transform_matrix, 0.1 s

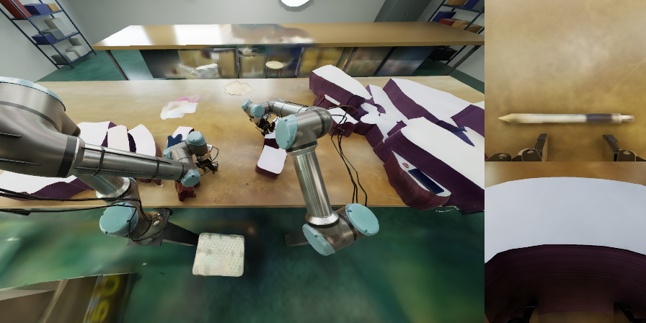R 657 -236 23, -17 -64 -75, -97 25 1, 74. L 333 203 16, 0 0 -100, -24 -97 0, 58. Camera -118 -18 777, 57 1 -82, 0 -100 -1
right matrix: -0.183 -0.968 -0.170 0.657 -0.723 0.250 -0.643 -0.236 0.666 0.005 -0.746 0.023; gripper: 0.074
left matrix: 0.970 -0.244 0.000 0.333 -0.244 -0.970 -0.001 0.203 0.000 0.001 -1.000 0.016; gripper: 0.058

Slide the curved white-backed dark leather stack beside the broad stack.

right matrix: -0.163 -0.975 -0.152 0.651 -0.728 0.223 -0.648 -0.257 0.665 0.005 -0.746 0.023
left matrix: 0.970 -0.244 0.001 0.343 -0.244 -0.970 -0.003 0.200 0.002 0.002 -1.000 0.014; gripper: 0.057
